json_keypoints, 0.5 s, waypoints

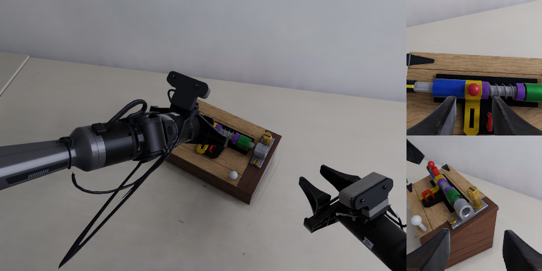R 334 -215 175, 74 63 -24, 65 -76 0, 46. L 415 22 190, 72 -23 -66, -30 -95 1, 33. Camera 9 -63 697, 59 12 -80, 20 -98 0
{"right": {"points": [244.9, -290.0, 203.8, 312.7, -189.7, 175.1, 355.0, -239.9, 174.9]}, "left": {"points": [329.0, 50.4, 268.6, 406.9, -3.0, 190.0, 422.8, 47.3, 189.3]}}

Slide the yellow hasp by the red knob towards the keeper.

{"right": {"points": [244.9, -290.2, 203.7, 313.1, -190.3, 175.0, 354.6, -239.5, 174.8]}, "left": {"points": [355.5, 45.7, 244.9, 433.4, -10.2, 167.9, 451.4, 40.5, 168.1]}}
